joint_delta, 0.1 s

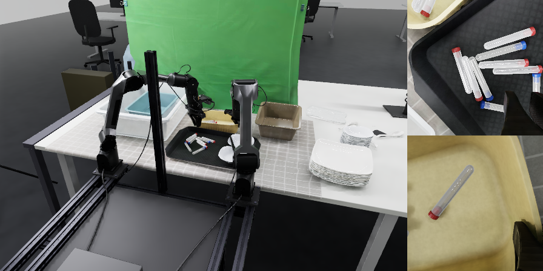R joints 15 115 -81 -8 40 32, 446 -192 57, 33 -1 -94, -18 -98 -6, 8. L joints -50 111 -91 1 65 -11, 285 -17 117, 10 -11 -99, -61 -79 2, 17. Camera -906 -398 774, 83 24 -50, 28 -96 0

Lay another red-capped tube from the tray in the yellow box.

R500500500500500500494 L547558453504511474499
